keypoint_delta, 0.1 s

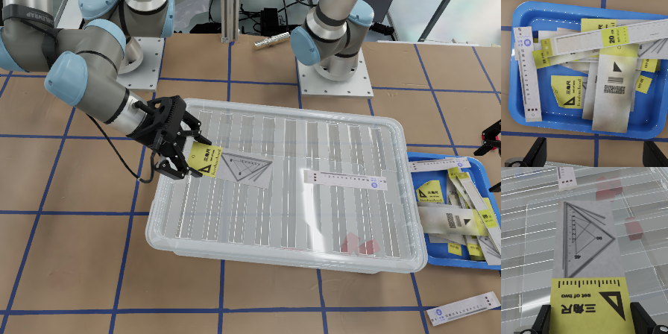R -68 623 369, 67 74 -5, -20 12 -97, 74. L 564 605 347, 0 100 0, 2 0 -100, 88. Camera 830, 5 87 49, 100 -6 0

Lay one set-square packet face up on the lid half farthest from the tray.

R503511501481517489508493508 L500500500500500500500500500
